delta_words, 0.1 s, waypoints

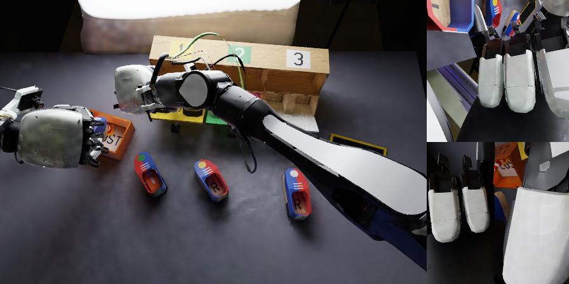R -116 630 382, 6 100 1, 98 -6 -20, 44, tips 39 106 69, 43 37 75, 22 73 5, 37 71 -9, 48 71 -25. L -244 567 257, 0 100 -8, 99 0 -12, 37, tips 44 -103 71, 44 -39 74, 22 -72 11, 34 -72 -3, 47 -70 -18. Camera 726, 0 92 40, 100 0 0

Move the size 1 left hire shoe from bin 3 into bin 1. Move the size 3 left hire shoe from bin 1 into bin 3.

R right 3 up 32 near 26 tipaway 1 ccw 1 tipleft 1 open 6t500500500i500500500r500500500 L down 1 tipright 1 close 17t500500500i500500500
